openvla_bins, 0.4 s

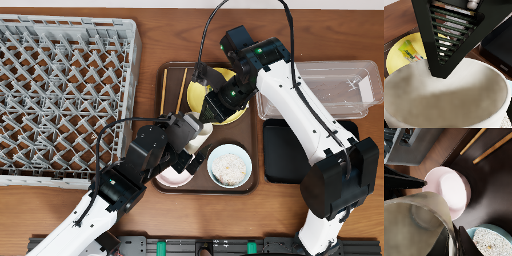R 30 -22 762, -55 48 69, 57 -38 73, 7. L 4 14 751, 61 -40 68, 71 67 -24, 91. Camera 896, 0 -33 -94

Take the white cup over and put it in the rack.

128 128 128 128 129 128 0 128 128 128 127 127 128 154
